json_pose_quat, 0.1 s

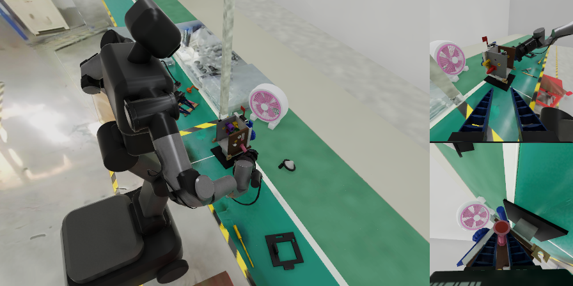R 395 -175 97, 54 70 -46, -73 13 -67, 17. L 229 112 199, 56 -78 -27, -81 -59 2, 38. Camera -130 -892 1081, 31 62 -73, 90 -43 1
{"right": {"position": [0.395, -0.175, 0.097], "rotation": [0.521, -0.660, 0.541, 0.014], "gripper": 0.017}, "left": {"position": [0.229, 0.112, 0.199], "rotation": [0.282, 0.714, -0.357, 0.533], "gripper": 0.038}}

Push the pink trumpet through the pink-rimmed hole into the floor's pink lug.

{"right": {"position": [0.395, -0.172, 0.098], "rotation": [0.522, -0.662, 0.538, 0.017], "gripper": 0.000}, "left": {"gripper": 0.039}}
